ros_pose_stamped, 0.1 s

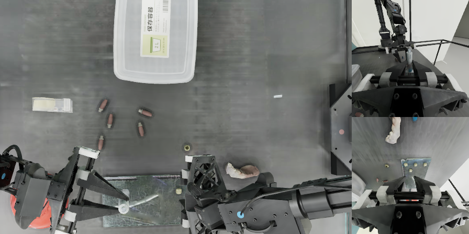R -121 -71 61, -2 23 -97, -100 -1 2, 23. L -125 50 134, -28 -96 -1, -96 28 0, 15. Camera 16 12 859, 1 -8 -100, 0 -100 8
right_pose: {position: {x: -0.1211, y: -0.0713, z: 0.0605}, orientation: {x: -0.706, y: 0.698, z: 0.090, w: 0.074}}
right_gripper: {position: 0.0235}
left_pose: {position: {x: -0.1251, y: 0.0495, z: 0.1343}, orientation: {x: 0.425, y: -0.571, z: 0.421, w: 0.561}}
left_gripper: {position: 0.0147}

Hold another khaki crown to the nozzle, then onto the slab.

right_pose: {position: {x: -0.1144, y: -0.0660, z: 0.0769}, orientation: {x: -0.591, y: 0.802, z: 0.073, w: 0.056}}
right_gripper: {position: 0.0240}
left_pose: {position: {x: -0.1475, y: 0.0737, z: 0.1378}, orientation: {x: 0.402, y: -0.585, z: 0.404, w: 0.577}}
left_gripper: {position: 0.0000}
